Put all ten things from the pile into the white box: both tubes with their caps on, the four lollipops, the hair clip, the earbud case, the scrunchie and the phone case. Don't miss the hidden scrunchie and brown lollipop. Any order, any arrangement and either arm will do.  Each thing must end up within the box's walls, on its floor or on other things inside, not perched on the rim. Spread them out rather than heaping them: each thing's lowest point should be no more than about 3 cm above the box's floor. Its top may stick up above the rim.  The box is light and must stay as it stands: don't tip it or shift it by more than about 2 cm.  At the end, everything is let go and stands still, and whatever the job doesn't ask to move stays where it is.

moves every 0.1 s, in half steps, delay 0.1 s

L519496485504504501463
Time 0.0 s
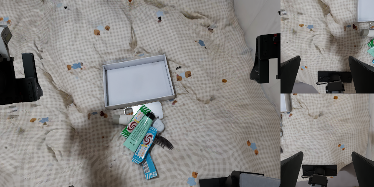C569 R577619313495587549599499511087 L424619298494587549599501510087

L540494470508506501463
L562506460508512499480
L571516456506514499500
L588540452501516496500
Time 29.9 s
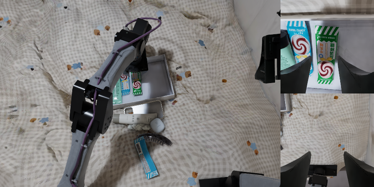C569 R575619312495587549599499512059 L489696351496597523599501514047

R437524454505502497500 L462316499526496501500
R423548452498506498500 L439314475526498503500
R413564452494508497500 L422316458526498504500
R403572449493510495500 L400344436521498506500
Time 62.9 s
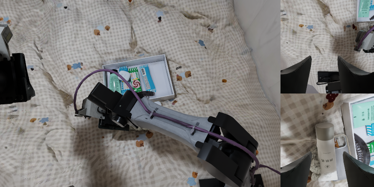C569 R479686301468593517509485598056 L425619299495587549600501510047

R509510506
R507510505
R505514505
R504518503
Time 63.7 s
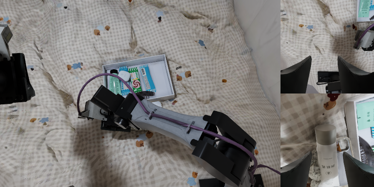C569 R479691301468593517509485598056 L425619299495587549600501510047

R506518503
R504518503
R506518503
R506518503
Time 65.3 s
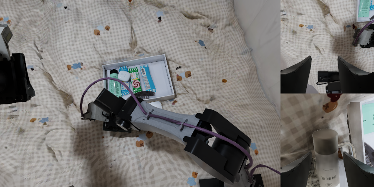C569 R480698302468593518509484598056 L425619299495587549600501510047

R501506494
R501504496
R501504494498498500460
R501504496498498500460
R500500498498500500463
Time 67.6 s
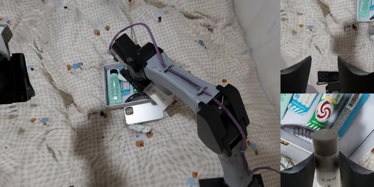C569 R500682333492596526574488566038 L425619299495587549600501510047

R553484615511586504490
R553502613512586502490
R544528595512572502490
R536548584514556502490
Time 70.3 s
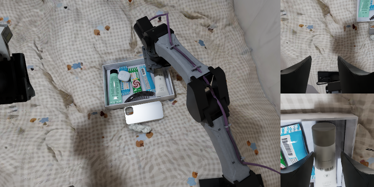C569 R514697354510597523598486515048 L425619299495587549600501510047

R452334425506432523500
R449364385502420525500
R444402366498414524500
R446442355494414521500
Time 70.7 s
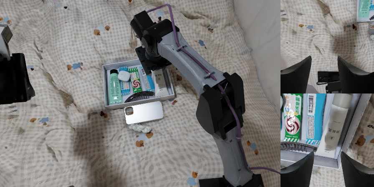C569 R509679341495598522590495544048 L425619299495587549600501510047

R449462351493412519500
R451464351492414521500
R449460353492414523500
R449462361494418525500
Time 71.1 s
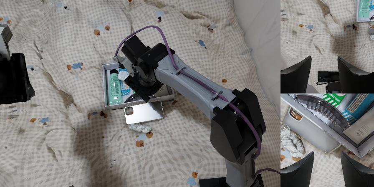C569 R502679316483598507563506578048 L425619299495587549600501510047

R450470367493420527500
R458486391496430526500
R467500413496440522500
R479510448497460516500
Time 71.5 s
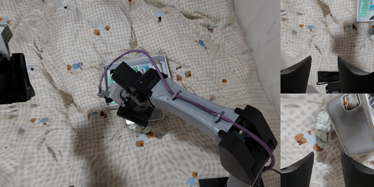C569 R496681296474596492528515595048 L425619299495587549600501510047

R486514473498476512500
R493512493499490506500
R500514498498498500500
R500508500
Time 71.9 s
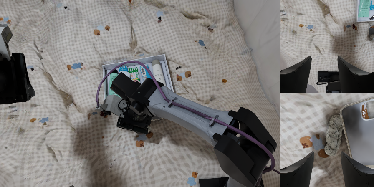C569 R495685291473595487517518597048 L425619299495587549600501510047

hold
R498494500
R496492499
R496490499
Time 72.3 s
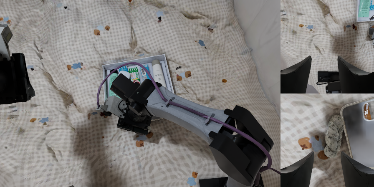C569 R496687291475596486517519597048 L425619299495587549600501510047

R496490501
R496490501
R496490501
R496496499501498504491
R498502498503498505491
R501506496503498505495
R501502496
R498498500503498507500
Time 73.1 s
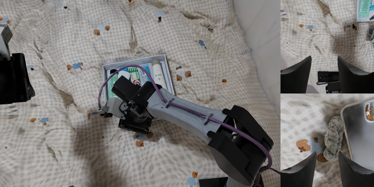C569 R496690291474596486517519597039 L425619299495587549600501510047

R496498501503500507500
R498500500
R496500499
R496500499
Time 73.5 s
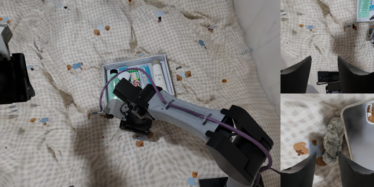C569 R496692290473595487517518597039 L425619299495587549600501510047

R496500499
R496504499
R494506499
R500500500500500500500
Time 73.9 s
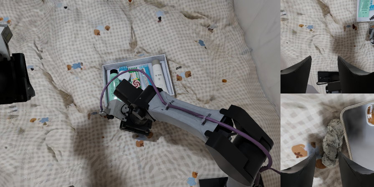C569 R496694291472595488516517597039 L425619299495587549600501510047

R500500500500500500500
hold
hold
R500510498500500500462
R500520500500500500462
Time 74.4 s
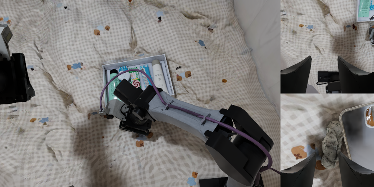C569 R495694290471595487516518597030 L425619299495587549600501510047

R505522505503500496482
R511518498499500494495
R511516496499500494495
R511514496499500494495
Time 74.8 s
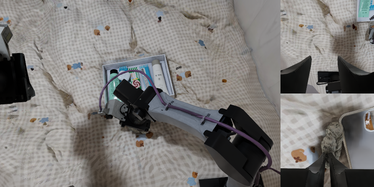C569 R494694291469594488515517597007 L425619299495587549600501510047

R511514498499502494495
R511514498499502494495
R511514498499500494495
R511514498499500494495
R501476504504500501495
R490436512507502505495
R488400520509500508495
R485370530512500512495
R460372568520490514495
R449388597525480510495
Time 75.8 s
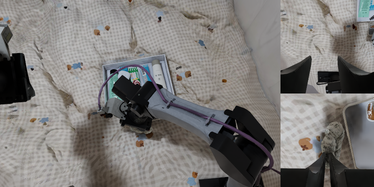C569 R495686291473595485515519597006 L425619299495587549600501510047

R435424629529470509495
R435464641530464503496
R436498647532460502496
R436512647536458502496
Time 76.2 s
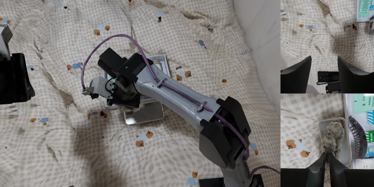C569 R485676309471595491502510599006 L425619299495587549600501510047

R448540621532464504496
R461562597526472503496
R479570561516482499496
R489566541509490495496
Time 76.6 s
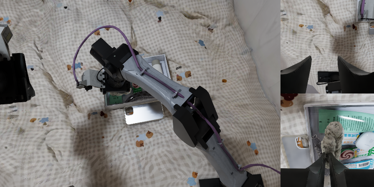C569 R476688326472596497485499599006 L425619299495587549600501510047

R498544524505496495496
R499530520
R499530518505500497496
R504538513501500494496
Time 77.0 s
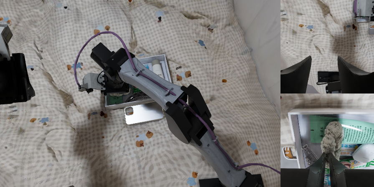C569 R475695328473596497482498598006 L425619299495587549600501510047

R508540499497500493496
R505542493493500493496
R508542491493500493496
R507542493493500493496
R507542493493500493496
R507542493493500493496
R507542493493500493496
R507542493493500493496
R507542493493500493496
R507540493493500493496
R508524491493500493514
R507508493493500493511
R501456504504500503507
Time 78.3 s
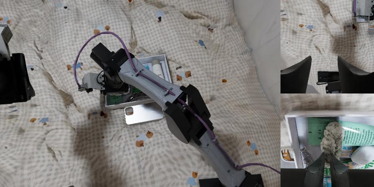C569 R475697328474596496482499598013 L425619299495587549600501510047

R488388524519500520500
R502358502519500518500
R520336479516502511500
R554364436510502500500
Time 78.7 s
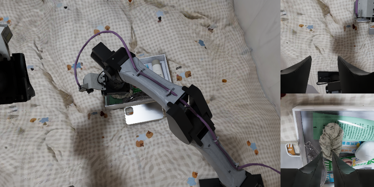C569 R477690326473596497482499598016 L425619299495587549600501510047

R580410404504504490500
R591460384502504488500
R583486389505506493500
R568506412507506495500
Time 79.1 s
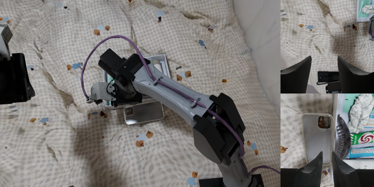C569 R490681311479598496482500598016 L425619299495587549600501510047

R552516438509508497500
R528526468506508499500
R517530485503506496500
R507520497500506498500
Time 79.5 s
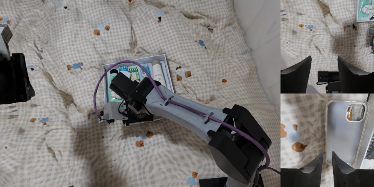C569 R499688300482598496483501598016 L425619299495587549600501510047

R504516499498504498500
R504510501
R502506500
hold
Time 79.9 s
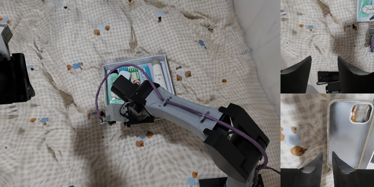C569 R499692299483598495483502599016 L425619299495587549600501510047

R498496500
R500496500
R500496502
R500496502
R498494502
R498500502502504500511
R495506505502504500511
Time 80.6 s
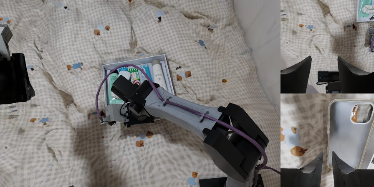C569 R500692299483598495483502599018 L425619299495587549600501510047

R497512506502504500506
R499512506
R502512502
R500512502
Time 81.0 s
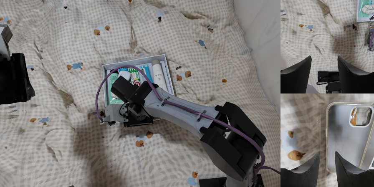C569 R499694300483598495483502599027 L425619299495587549600501510047

R502514502
R502516500
R502512500
R502512500
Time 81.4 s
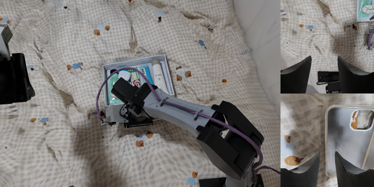C569 R499697300483598495483502599027 L425619299495587549600501510047

R500512502
R500514502
R502514500
R500500500500500500500
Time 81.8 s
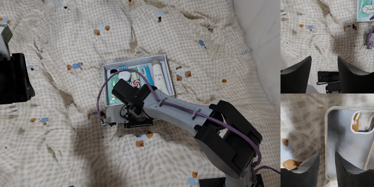C569 R499698300483598496483501599027 L425619299495587549600501510047

hold
R500498500
R500496500
R500494500
R500492500
R500490498
R500488498
R500486500
R498484500
R498484500
R496482499
R496480501
R496478501
R498478502502500502474
R496478501502500502474
R493478505503500505490
R491478505
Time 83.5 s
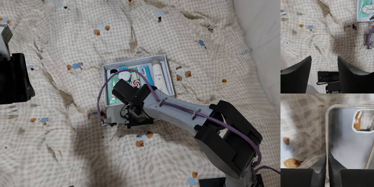C569 R499698299484599495483502599003 L425619299495587549600501510047

R493478505
R493478505
R493478505
R493478505
R481436507508500510499
R468394509513502517499
R467368513515506519499
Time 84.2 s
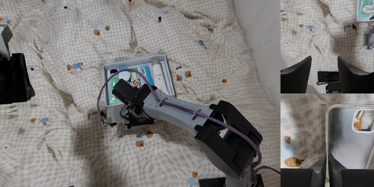C569 R500697299485599494483503599003 L425619299495587549600501510047

R462356520517510519499
R473386540512536512499
R482424558507560505499
R483448574506578503499
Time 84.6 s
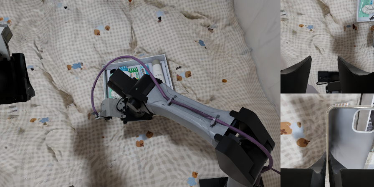C569 R497680300480598498490500600003 L425619299495587549600501510047

R484466589504588501499
R486478593504592501499
R482480592506592503499
R480482592505592505499
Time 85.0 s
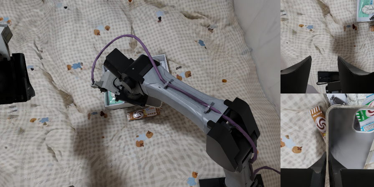C569 R494676312481598506530500596003 L425619299495587549600501510047

R479484594507592505499
R481490594507592505499
R481494594508592503499
R481502594509592508499
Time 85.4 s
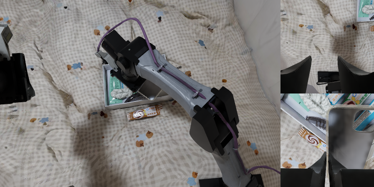C569 R491676326485598514567500574003 L425619299495587549600501510047

R481510594514592511499
R487522585514592511499
R490532578514594513499
R494548560509572508499
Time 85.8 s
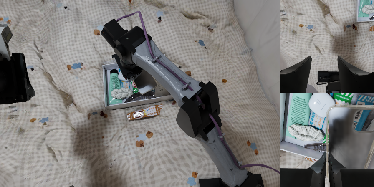C569 R487681338490597522592501540003 L425619299495587549600501510047

R496558548508550503499
R498554534506530499499
R504544521505518497499
R510534514503512494499
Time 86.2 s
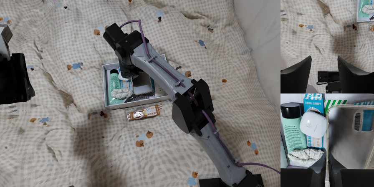C569 R486691343493597525598502519003 L425619299495587549600501510047

R512534510501510494499
R510530504499506494499
R507526497497502493499
R507520497499502494499
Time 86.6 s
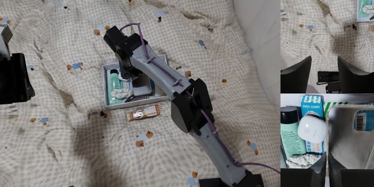C569 R486694343494597525599502517003 L425619299495587549600501510047

R506516499
R506514499
R508512501
R508514501
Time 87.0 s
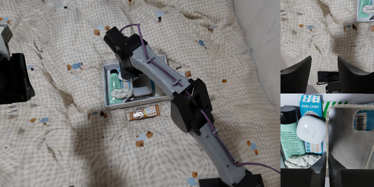C569 R486695343494597524599501517003 L425619299495587549600501510047

R508514501
R508514501
R508514501
R508512501
R506514501
R508512501
R508512501
R508512501
R506512501
R506512501
R508512501
R508512501
R508512501
R508512501
R508512501
R508512501
R508512501
R506512501
R506512501
R506512501
R506512501
R506498501498502498521
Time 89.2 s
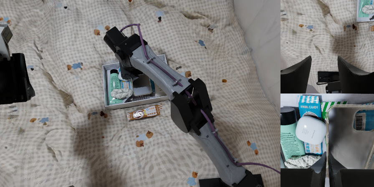C569 R486695343495597525599501516003 L425619299495587549600501510047

R506484499498502498521
R493434505509500506515
R476374520523500518500
R476352510525490521500
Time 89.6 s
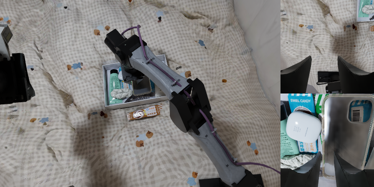C569 R488697341499598521599497516023 L425619299495587549600501510047

R476332498525480521500
R484344475522456514500
R492378452517436505500
R499418437513422498500
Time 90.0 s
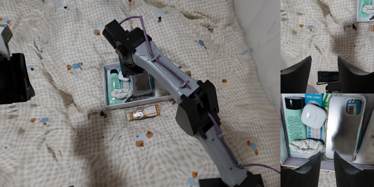C569 R488681340493596528597500525023 L425619299495587549600501510047

R504440432509414495500
R508448432511410498500
R506446434514408502500
R506446434515408505500
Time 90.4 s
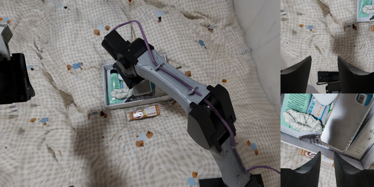C569 R491680330489596525580494560023 L425619299495587549600501510047

R504450434515408505500
R504460434515408505500
R502470433513408504500
R501480437514406502500
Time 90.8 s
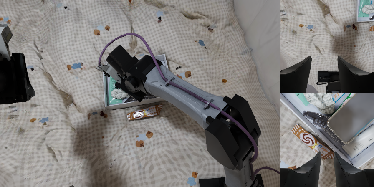C569 R495680319481595523548489587023 L425619299495587549600501510047

R496486440513406504500
R492500454513406504500
R488510465513408506500
R483518479509432508500
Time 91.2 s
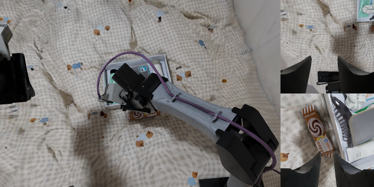C569 R498685311476596516507485599023 L425619299495587549600501510047

R482522485503456507500
R485510493501476506500
R490508496497488504500
R491504494497492504500
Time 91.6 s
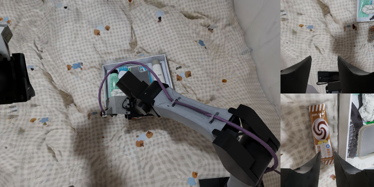C569 R498691310474596513487483598023 L425619299495587549600501510047

R489500496497494504500
R486492498499494506500
R486490500499494506500
R486488500499494508500
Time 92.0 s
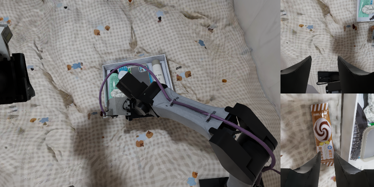C569 R499692309476596512486484598023 L425619299495587549600501510047

R484488499499494508500
R484486497499496508500
R484486497499496508500
R482492497499494508526
R482498497498492510526
R481504495498492510514
R483508491496492510500
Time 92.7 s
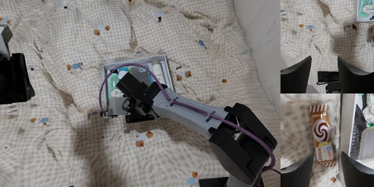C569 R498693310475596513486483598048 L425619299495587549600501510047

R482508489494490511500
R481508491494492509500
R481508491496492510500
R483508493496494510500
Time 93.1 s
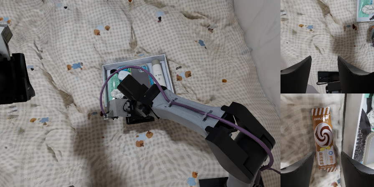C569 R498696309474596512485484598048 L425619299495587549600501510047

R485508493497494508500
R485508493497494508500
R485504493497494508500
R485504493497494508500
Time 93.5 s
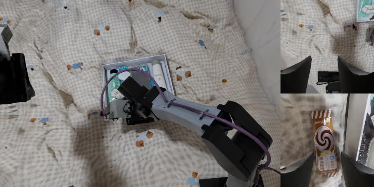C569 R498699309474596512485484598048 L425619299495587549600501510047

R485504495497494508500
R485508493497494508500
R485510493497494508500
R485510493497494508500
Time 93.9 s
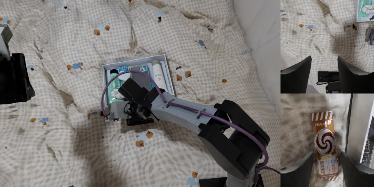C569 R498701309473596512485483598048 L425619299495587549600501510047

R487508492495494507500
R500500500500500500500
hold
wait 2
R498500500500500502460
